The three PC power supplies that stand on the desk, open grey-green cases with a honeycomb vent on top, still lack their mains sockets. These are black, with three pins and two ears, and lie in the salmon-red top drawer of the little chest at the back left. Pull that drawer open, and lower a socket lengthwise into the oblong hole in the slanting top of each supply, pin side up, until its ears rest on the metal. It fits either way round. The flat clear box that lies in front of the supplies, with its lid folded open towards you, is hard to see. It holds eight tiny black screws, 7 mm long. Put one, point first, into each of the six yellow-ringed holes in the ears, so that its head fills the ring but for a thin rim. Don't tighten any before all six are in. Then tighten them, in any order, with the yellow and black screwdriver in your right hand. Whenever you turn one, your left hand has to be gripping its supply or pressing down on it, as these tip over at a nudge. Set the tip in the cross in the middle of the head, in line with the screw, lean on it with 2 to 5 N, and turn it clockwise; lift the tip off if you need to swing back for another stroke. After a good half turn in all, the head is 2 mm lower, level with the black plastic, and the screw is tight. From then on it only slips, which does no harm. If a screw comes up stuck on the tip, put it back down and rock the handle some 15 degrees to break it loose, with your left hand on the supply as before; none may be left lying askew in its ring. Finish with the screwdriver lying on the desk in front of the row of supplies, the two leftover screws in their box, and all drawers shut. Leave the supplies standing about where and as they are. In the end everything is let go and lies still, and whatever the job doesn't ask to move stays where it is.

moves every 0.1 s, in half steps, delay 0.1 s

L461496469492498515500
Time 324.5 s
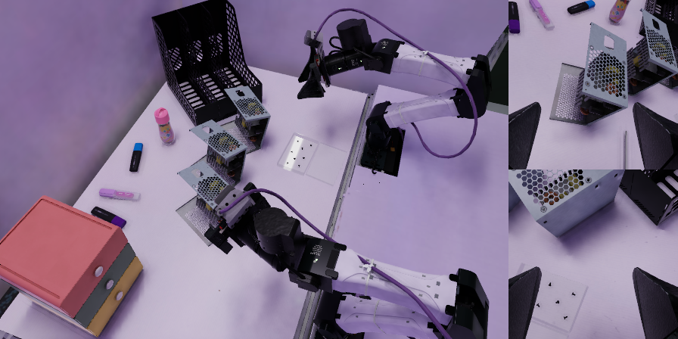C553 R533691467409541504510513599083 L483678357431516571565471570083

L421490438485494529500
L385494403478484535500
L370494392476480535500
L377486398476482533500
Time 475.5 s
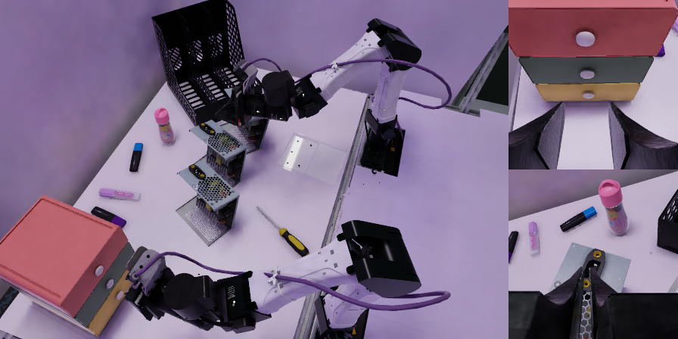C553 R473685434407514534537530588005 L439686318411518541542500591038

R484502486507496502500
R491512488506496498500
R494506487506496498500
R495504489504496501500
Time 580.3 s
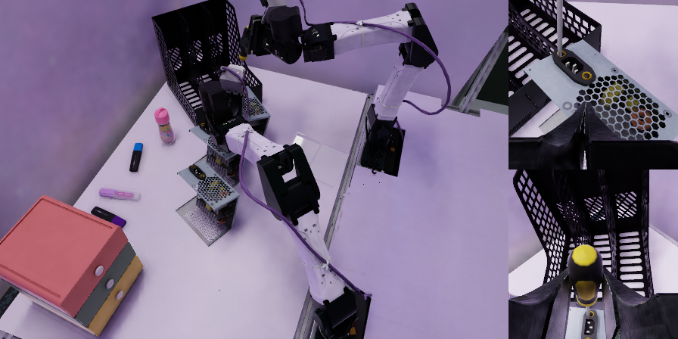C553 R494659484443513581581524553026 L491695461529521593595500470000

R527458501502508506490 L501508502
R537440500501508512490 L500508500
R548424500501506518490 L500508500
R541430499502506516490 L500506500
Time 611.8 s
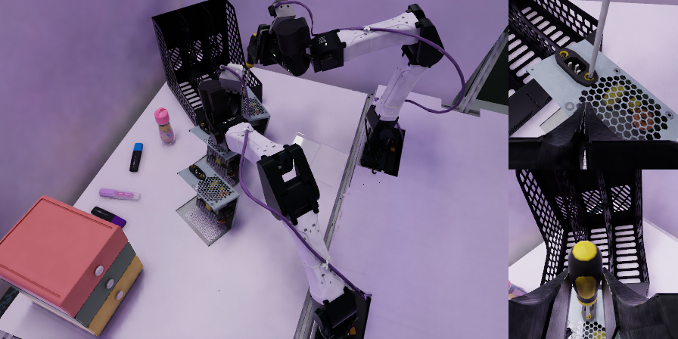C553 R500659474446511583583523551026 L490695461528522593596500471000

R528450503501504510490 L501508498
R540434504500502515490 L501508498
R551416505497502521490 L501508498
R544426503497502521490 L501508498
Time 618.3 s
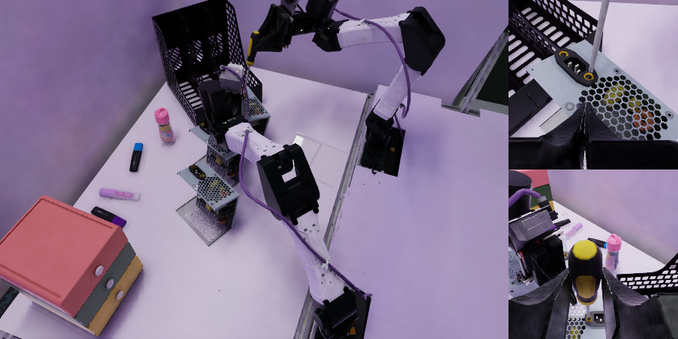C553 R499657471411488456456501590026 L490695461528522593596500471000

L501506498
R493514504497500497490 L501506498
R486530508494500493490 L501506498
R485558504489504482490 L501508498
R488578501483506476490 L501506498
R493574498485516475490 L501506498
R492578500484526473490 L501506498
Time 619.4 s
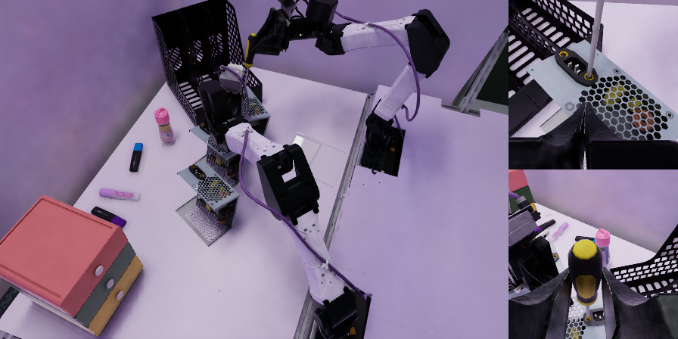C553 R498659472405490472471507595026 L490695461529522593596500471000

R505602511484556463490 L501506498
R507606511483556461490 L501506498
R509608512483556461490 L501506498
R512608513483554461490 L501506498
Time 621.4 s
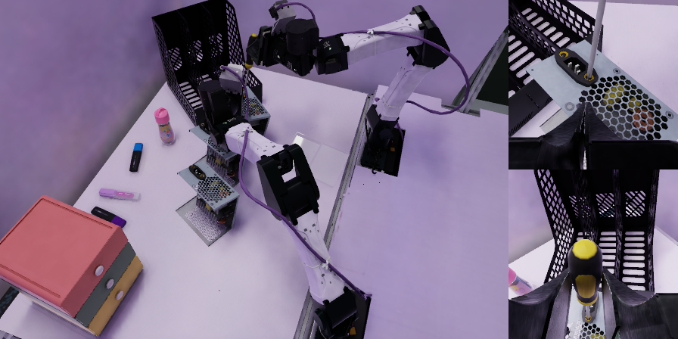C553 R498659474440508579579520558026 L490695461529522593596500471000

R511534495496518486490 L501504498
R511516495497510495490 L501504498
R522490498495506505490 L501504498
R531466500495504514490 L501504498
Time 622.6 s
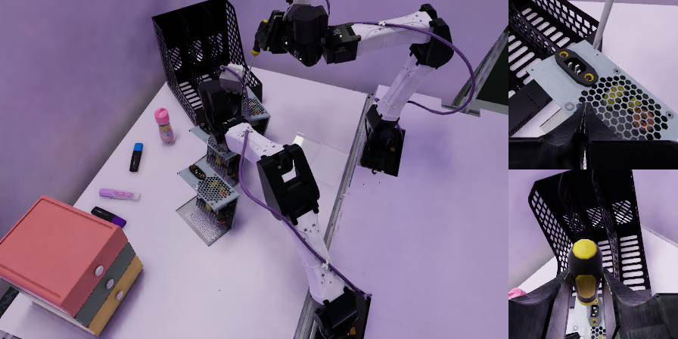C553 R505649475445505584580532550026 L490695461529522593596500471000

L501504498
L501504498
L501504498
L501504498
L501504498
L501504498
L502504499
L501504498
L501504498
L501504498
R465490478514470490490 L501504498
R430478457525440479490 L501504498
R431474444533408491490 L501504498
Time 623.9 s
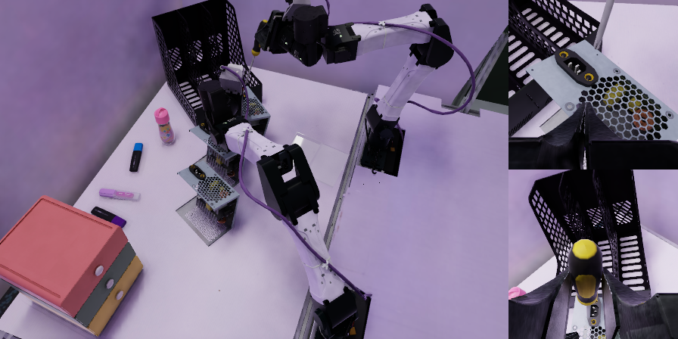C553 R504649474442505581579529554026 L490695461529522593596500471000

R444472438535388505490 L501506498
R476482442532378518490 L501506498
R500484438531374523490 L501506498
R509478433530372527490 L501506498
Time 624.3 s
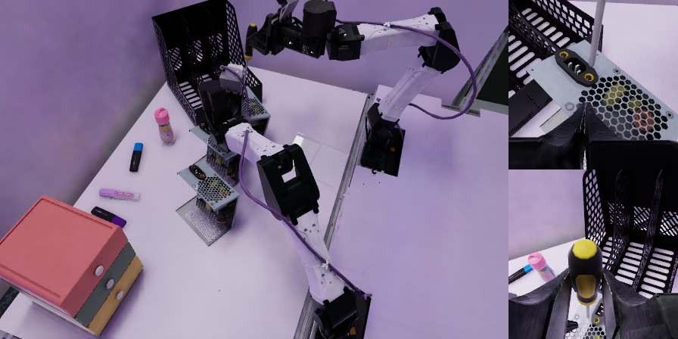C553 R498650471413501550549518585026 L490695461529522593596500471000

R511480427531368529490 L501506498
R516492429534368526490 L501506498
R526498435536366526490 L501504498
R523508454535372522490 L501506498
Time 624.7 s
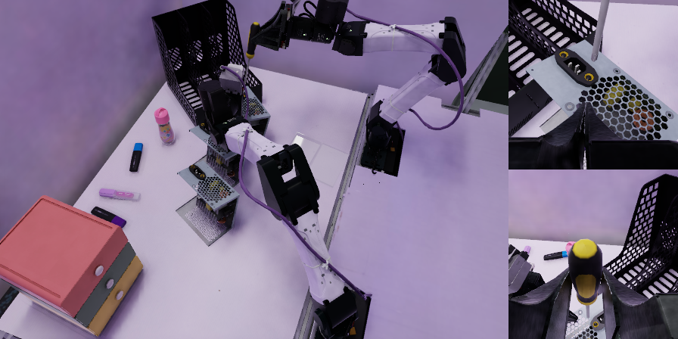C553 R500649471401489499498511599026 L490695461529522593596500471000

R519526472535380515490 L501506498
R511534487523418510490 L501506498
R506522492515456508490 L501506498
R511498478511480511490 L501506498
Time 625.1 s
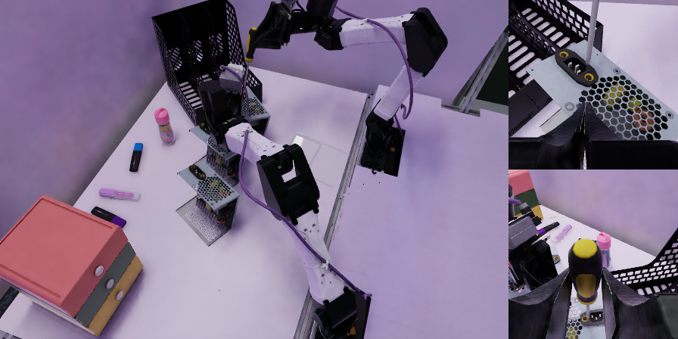C553 R498657475407489464463507593026 L490695461529522593596500471000

R512490476509490512490 L501506498
R510498483506494507490 L501506498
R508504485503494503490 L501506498
R507508486 L501506498
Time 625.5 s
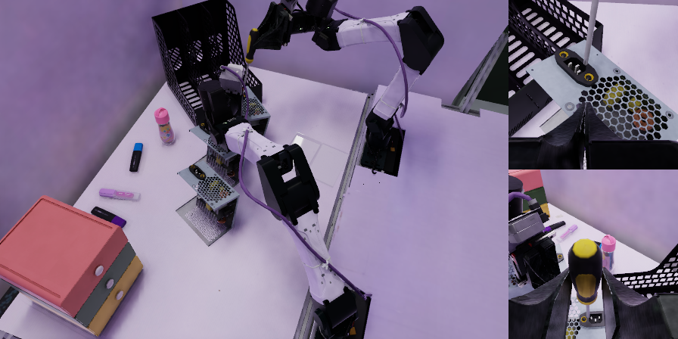C553 R499656474410488459458502591026 L490695461529522593596500471000

R507508488 L501506498
R507506488 L501506498
R505508488 L501506498
R505508488 L501506498
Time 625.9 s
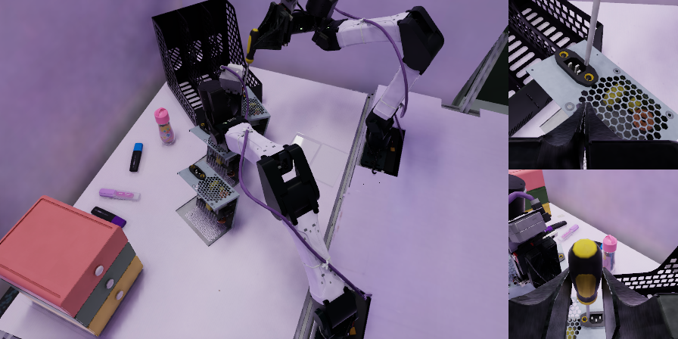C553 R499656473410488458457502590026 L490695461529522593596500471000

R506508490 L501506498
R506508490 L501506498
R506506490 L501506498
R504502493 L501506498
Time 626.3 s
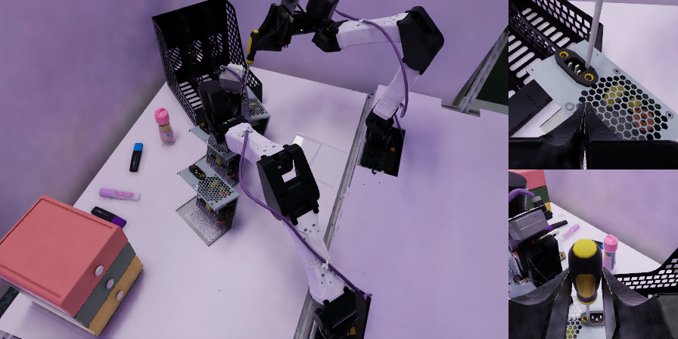C553 R499657473411487457457501590026 L490695461529522593596500471000

R503498495 L501506498
R501496498 L501506498
R502494499 L501506498
R502496499 L501506498
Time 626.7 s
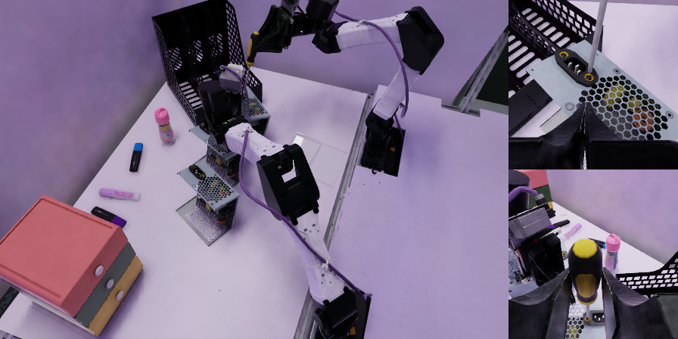C553 R500658472411487456456501590026 L490695461529522593596500471000

L501504498
L501506498
L501506498
L501506498
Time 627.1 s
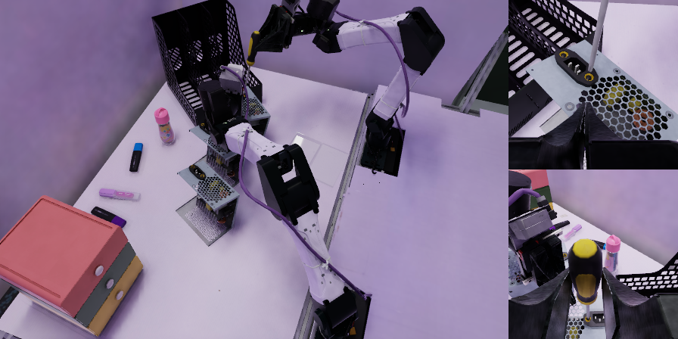C553 R500657471411487456455501590026 L490695461529522593596500471000

L501506498
R498502501 L501506498
R498502499 L501506498
L501506498
L501506498
L501506498
L501506498
L501504498
L501506498
L501506498
L501506498
R499502504 L501506498
L501506498
L501506498
L501506498
L501506498
R493514506497502497490 L501506498
R486530510494502493490 L501506498
R486556508490504484490 L501506498
R487584506484506473490 L501506498
R487582506484514473490 L501506498
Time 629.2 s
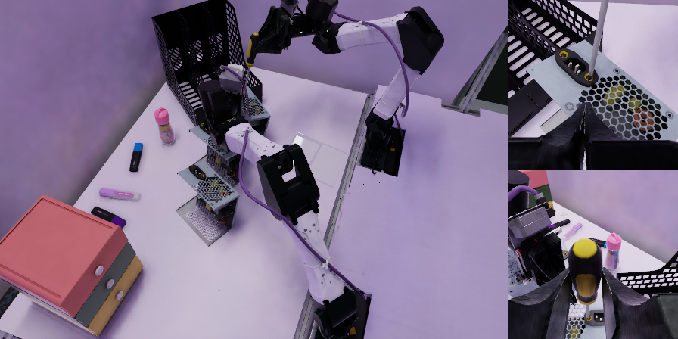C553 R499659472410488457457504590026 L490695461529521593596500471000

R488580507484524473490 L501504498
R490584509483536469490 L502506499
R491590513482544465490 L501506498
R493594514484550463490 L501506498
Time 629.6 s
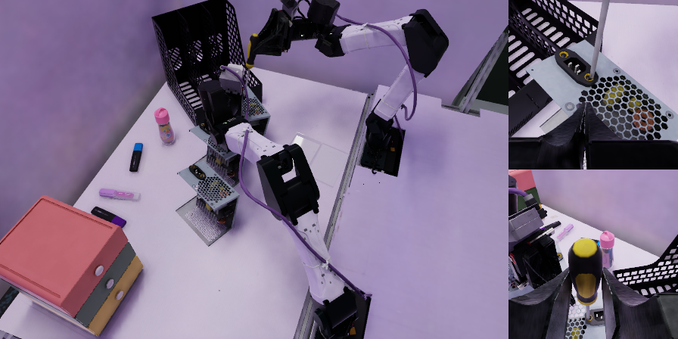C553 R499659472405488470469506595026 L490695461529521593596500471000

R496598516483552461490 L501506498
R498602517483552459490 L501506498
R499606519485552459490 L501506498
R501606518485552459490 L501504498
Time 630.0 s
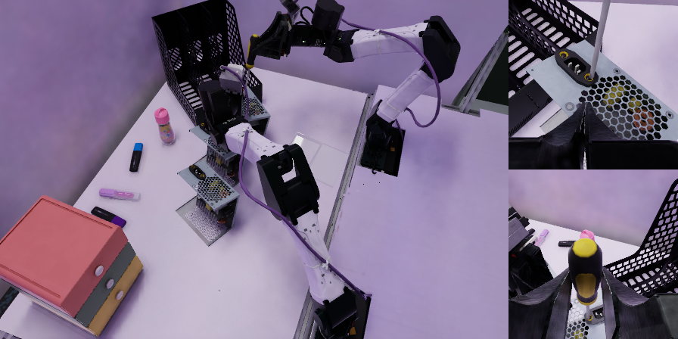C553 R499659472401490494493510599026 L490695461529521593596500471000

R503608520485554459490 L501504498
R503604520485554459490 L501504498
R505600519485554459490 L501504498
R505600519487552458490 L501504498
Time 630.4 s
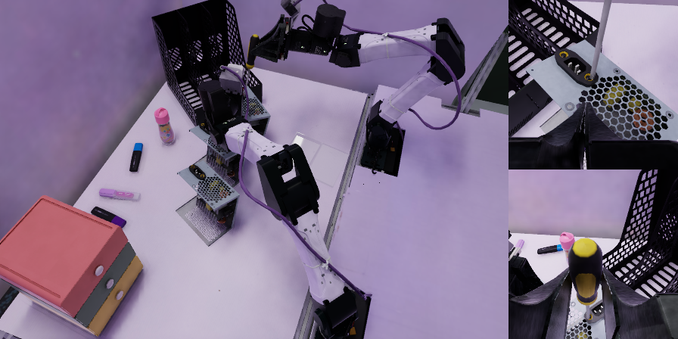C553 R499659472401492515513514598026 L490695461529521593596500471000

R505600519487552458490 L501504498
R505594517487552460490 L501504498
R505590517490552461490 L501504498
R504586514492552461490 L501504498
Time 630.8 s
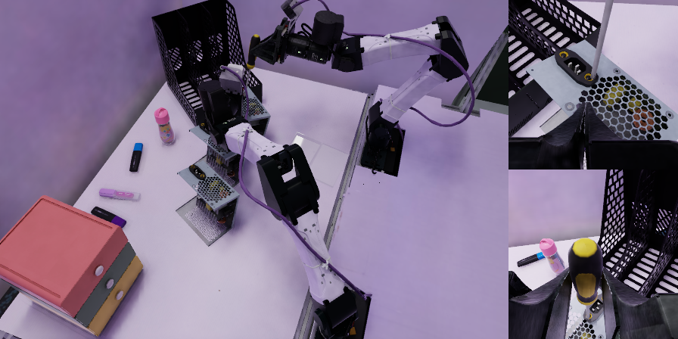C553 R500659473408496540539518590026 L490695461529521593596500471000

R506582513492552463490 L502504499
R505578511495550464490 L501504498
R507572511495550466490 L501504498
R506568509495548466490 L501504498
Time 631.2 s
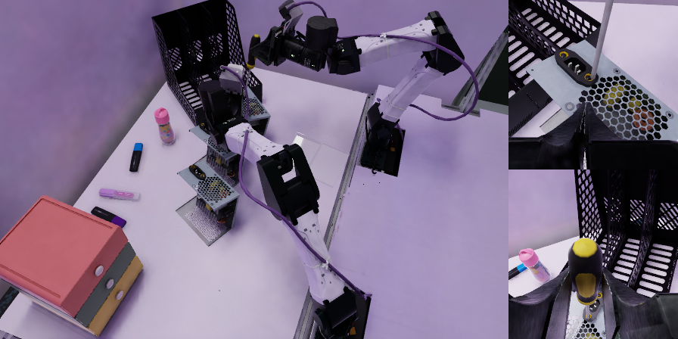C553 R500659473418500558557520580026 L490695461529521593596500471000

R506564507496548468490 L501504498
R505560505496546470490 L501504498
R504558501496544470490 L501504498
R500554500497536472490 L501504498
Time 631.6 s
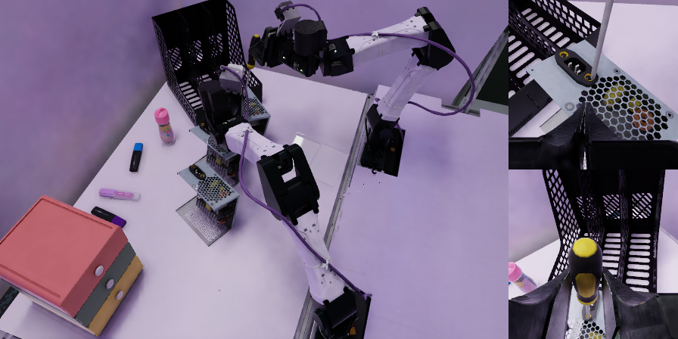C553 R500660473436505576575522562026 L490695461529521593596500471000

R497550497497530474490 L501504498
R499532498498518484490 L501504498
R500512500498510492490 L501504498
R511486503499504502490 L501504498
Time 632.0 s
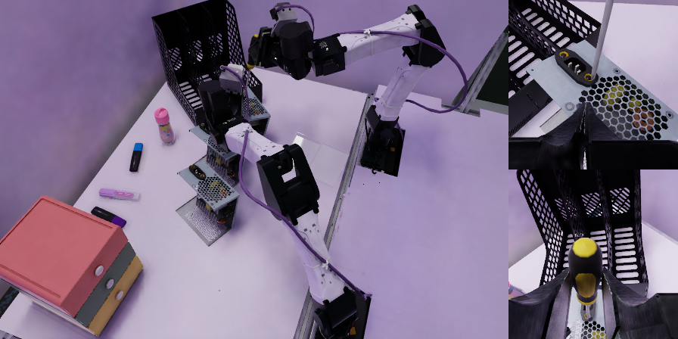C553 R501660474446508584583522551026 L490695461529521593596500471000

R520460505499504511490 L501504498
R531444506496502516490 L501504498
R541430508496502522490 L501504498
R533438506495500520490 L501504498
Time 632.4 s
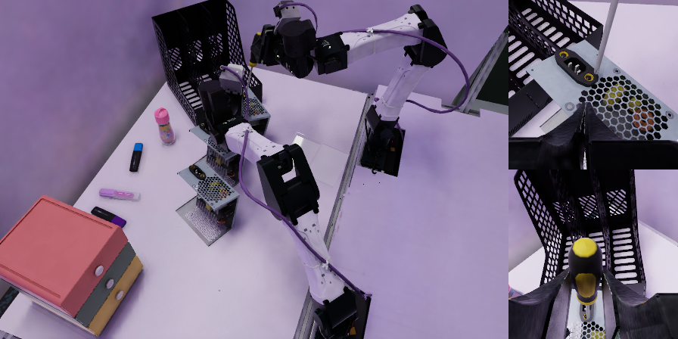C553 R504656474447507584583525550026 L490695461529521593596500471000

R519460503496500516490 L501504498
R502486499498500509490 L501504498
R493502496 L501504498
R500500500500500500490
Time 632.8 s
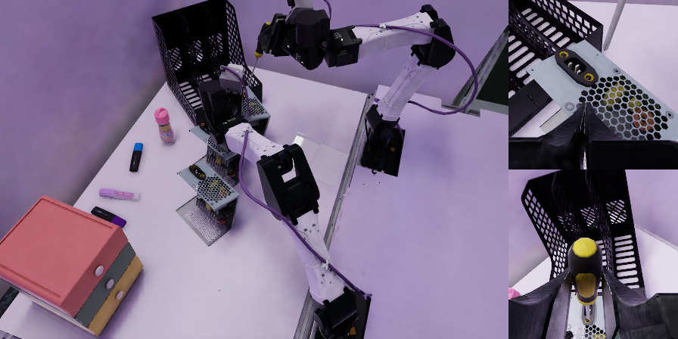C553 R507651475447505585582530549026 L490695461529521593596500471000

hold
hold
hold
hold
hold
L501502498
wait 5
R487480497503498489490
R476462494507498480490
R480448495513470486490
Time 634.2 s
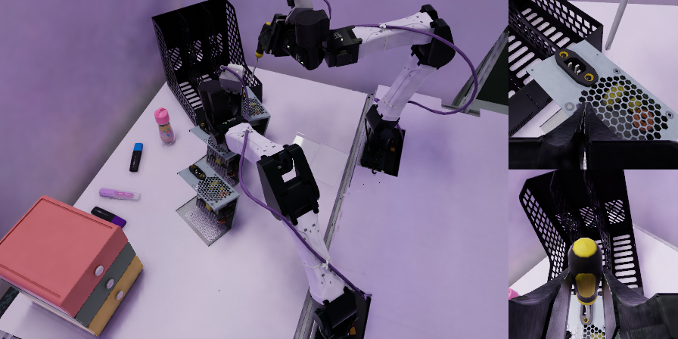C553 R507651475447505585582529549026 L490695461529521593596500471000

R491448498519442493490
R509466502522418498490 L501490498
R515456500523406510490 L501478498
R502444485524396519490 L502462499
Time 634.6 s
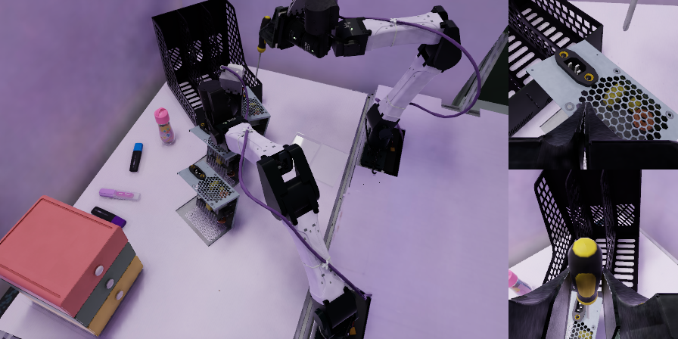C553 R510646479429504570569520569026 L490695461529521593596500471000

R487452466526386518490 L502446499
R478462456529380515490 L502434499
R480466447531374514490 L501424502
R489462443531366516490 L499424504510500506500
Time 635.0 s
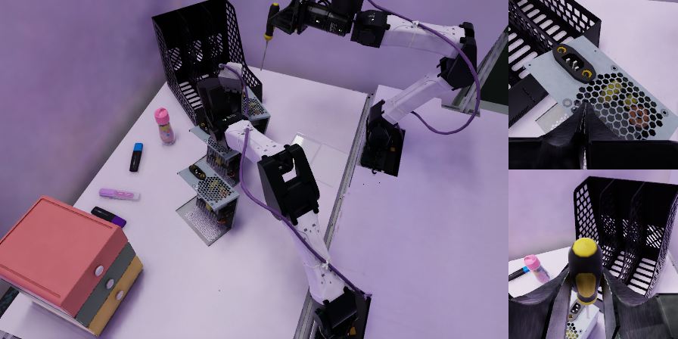C553 R512643482407497538537518591026 L491695460529527592596495472000

R500452440532360520490 L498422507514502507500
R503456441528384519490 L496422509517502510500
R505460443523408517490 L497422511517502510500
R509458442521434515490 L497422511520502511500
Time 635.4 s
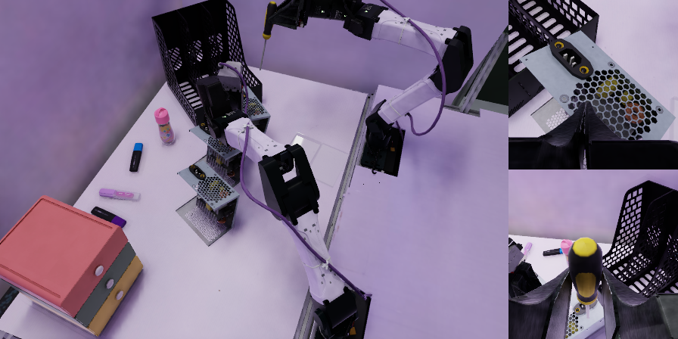C553 R511642482400493501500515599026 L491695460529529591596492472000

R509452442519458516490 L495422514520502511500
R509452456517472516490 L495422514522502511500
R505456474512484515490 L495422514522502513500
R504460482510490514490 L495432512520502511500
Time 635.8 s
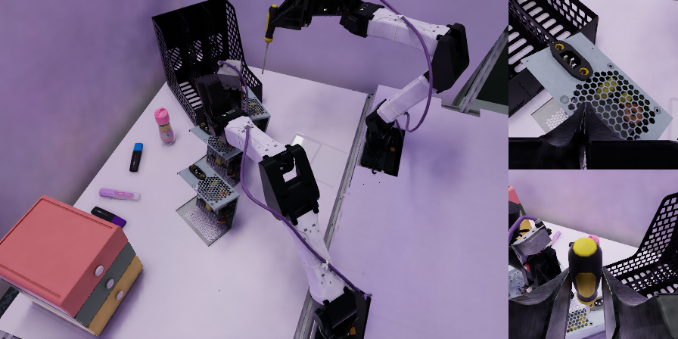C553 R512641477403490480479511597026 L491692460529528592596493472000

R502464491509494510490 L498446509517502510500
R501474496506498507490 L500454506514502507500
R500486500 L501464504510502506500
R497504505 L504472499507502502500
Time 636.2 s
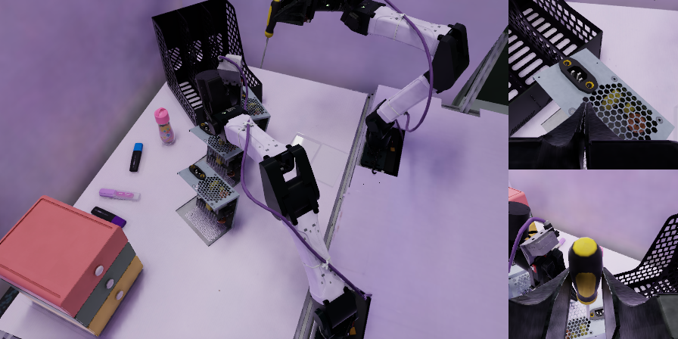C553 R512635475404485476475505597026 L490689462528524593596498472000

R495512505 L503476497
R495512505 L505482497
R495512505 L503492497
R497510505 L501502498
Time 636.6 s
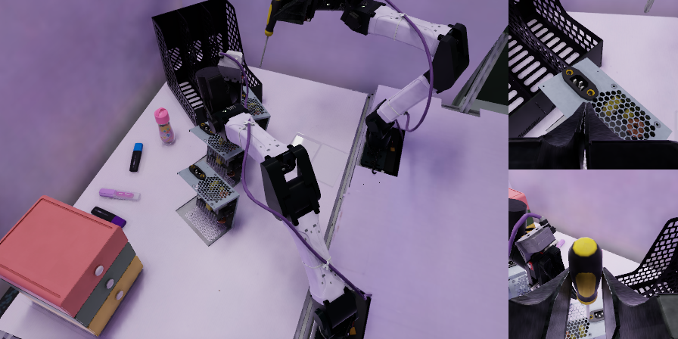C553 R512635475404485476475505597026 L490685462528522593596500471000

R497510505 L499510498
R499510504 L499510498
R499508504 L499510498
R499508504 L500510500
R499508504 L500510500
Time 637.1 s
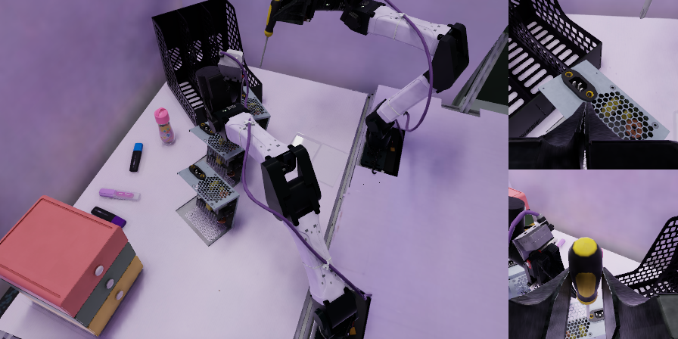C553 R512636475404486476475506597026 L490684461528521593596500471000

R499506504 L500510500
R499504502 L500510500
R499504502 L500510500
L500510500
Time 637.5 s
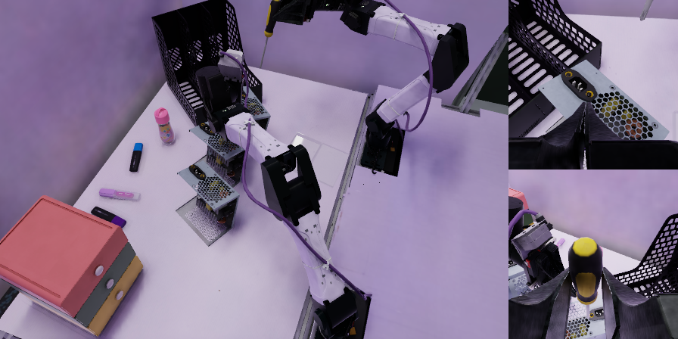C553 R512636475404486477476506597026 L490684461528521593596500471000

L500510500
L500510500
L476496457508498508500
L452482414516496514500
L432482377517492516500
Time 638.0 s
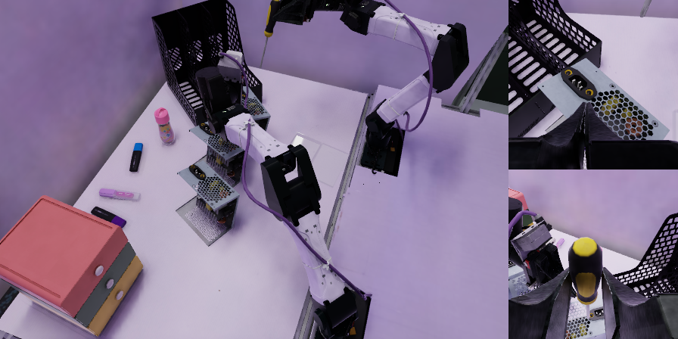C553 R512636475404486477476506597026 L490687459528522593596499471000

L420458370522490521500
L434450392523492523500
L458468412518496520500
L474486434512500515500
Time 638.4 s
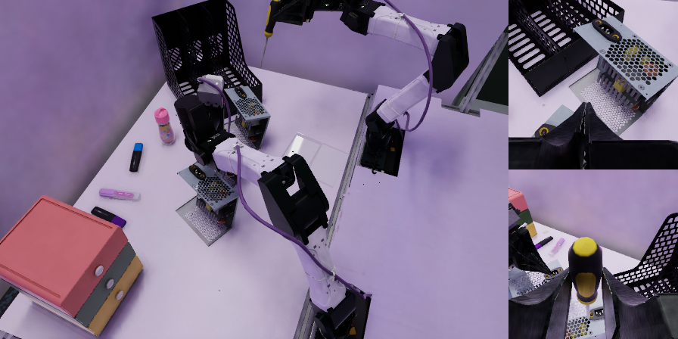C553 R512636475404486477476507597026 L476685438519519596598503481000

L482500447507500511500
L484502455505500509500
L485502459504498507500
L493508465499500504500
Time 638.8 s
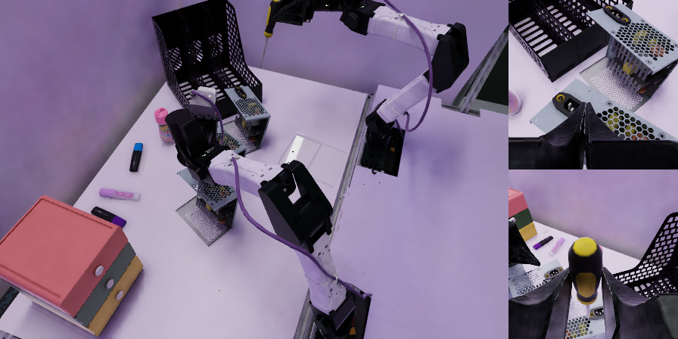C553 R512637475404487477476507597026 L472685429515518597599505484000

L500520471496500499500
L507532480492502494500
L514546484489502489500
L513544488489502490500
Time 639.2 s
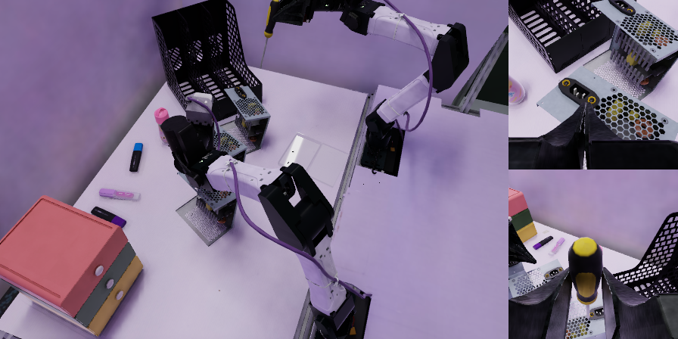C553 R512637475404487477476507597026 L470686426514519597599504485000

L512540491490502492500
L509534494492502494500
L509530494493502496500
L507528494495502497500
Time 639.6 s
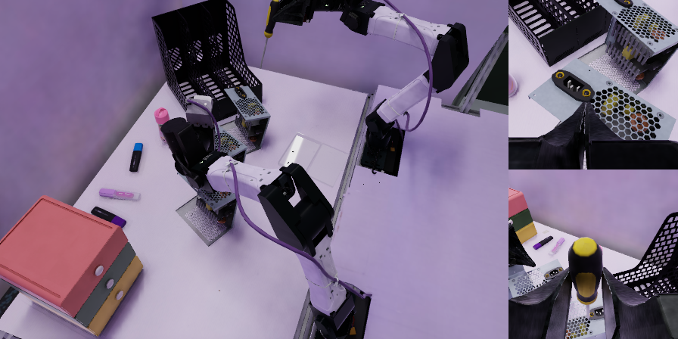C553 R512637475404487477476507597026 L471689425515521597599500485000

L507526496
L507524496
L505526497
L505522497
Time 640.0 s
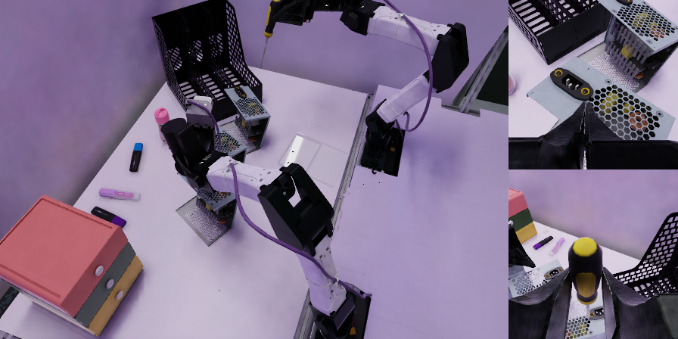C553 R512637475404487477476507597026 L471689425515522596599499485000

L504516499
L502510499
L502508499
L502506499
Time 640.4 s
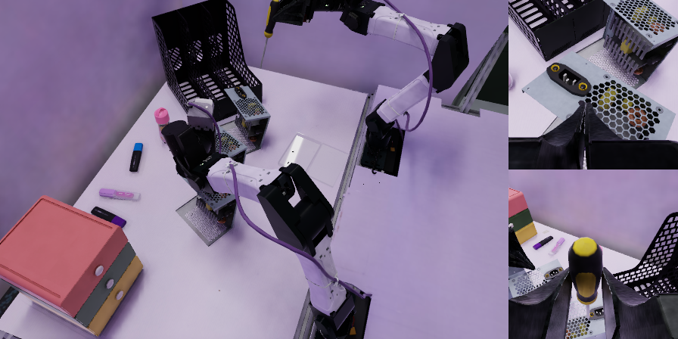C553 R512637475404487477476507597026 L472691425516522596599500484000

L500506500
L501506502
L500504500
L500504500
L501506502
L500504500
L500504500
L500504500
L500504500
L500504500
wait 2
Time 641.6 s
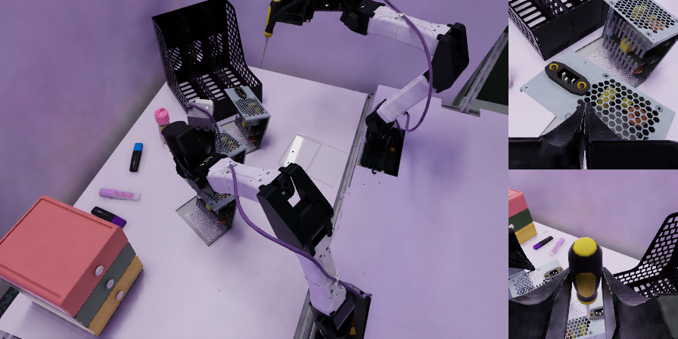C553 R512636475404486477476507597026 L472692424516523596599499484000

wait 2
L498508499
L495514497
L495518495
L492516494
L490510494
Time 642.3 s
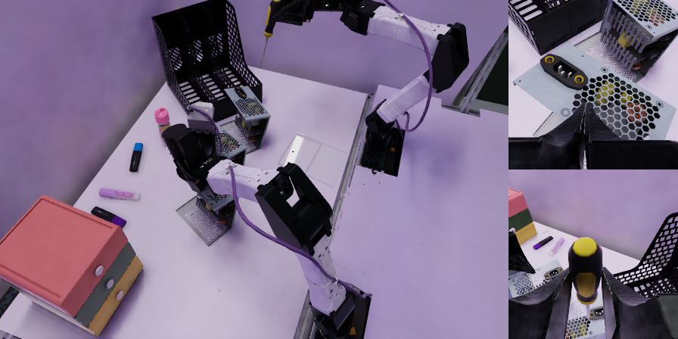C553 R512636475404486477476507597026 L473695424517524596599496484000

L488508495503500505500
L488510495
L486510495
L486510495
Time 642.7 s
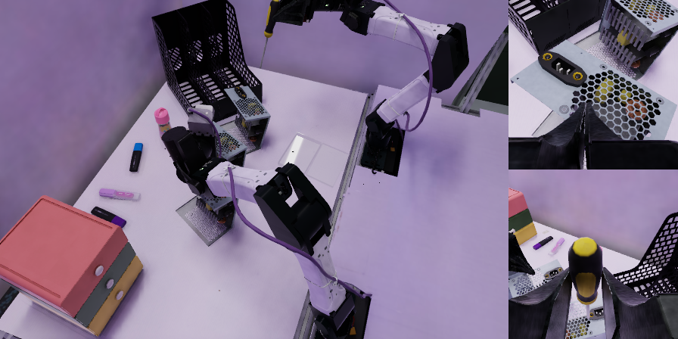C553 R512636475404486477476507597026 L473695424518523596598498482000

L486510495
L486510495
L486510495
L486510495
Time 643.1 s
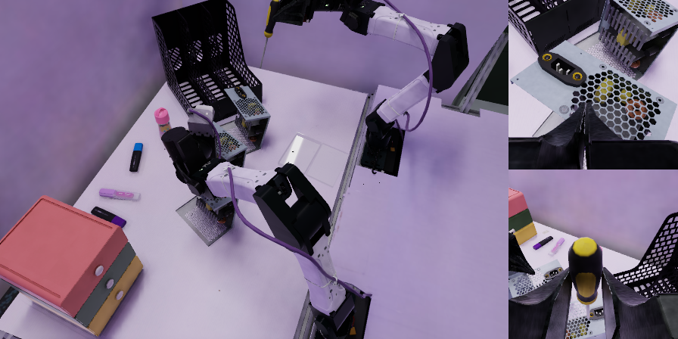C553 R512636475404486477476507597026 L473695424518522596598498482000

L487510497
L489510497
L491510496
L493510498
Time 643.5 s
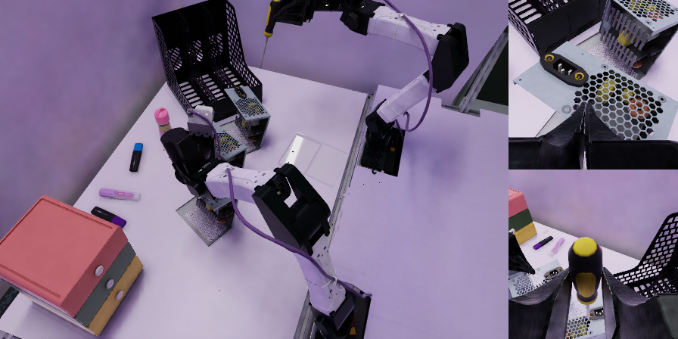C553 R512636475404486477476507597026 L472695423519521596598500481000

L493510498
L495510497
L495510497
L495510497
L495510497
L495510497
L495510497
L495510497
L495510497
L495510497
L495510497
L495512497
L495512497
L495512497
L495512497
L495512497
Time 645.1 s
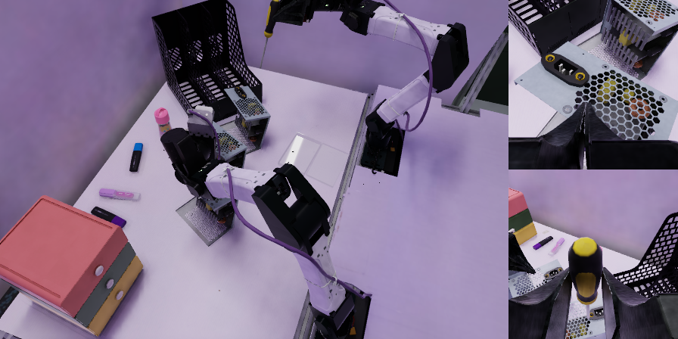C553 R512636475404486477476507597026 L472695423518521596598500481000

L495512497
L495512497
L495512497
L495512497
L495514497
R462498465506480507490 L495514497
R422496432512462513490 L495514497
R385508405512446513490 L495514497
R375510397511442511490 L495514497
R388492406512448513490 L495514497
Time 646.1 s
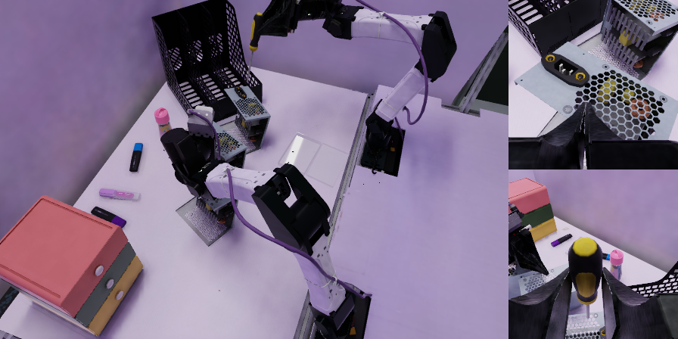C553 R499643466410487459458507591026 L472695423518521596598500481000

R399478411511452518490 L495514497
R418472425509458518490 L495514497
R427478437506464513490 L495514497
R443482451505472509490 L495516497
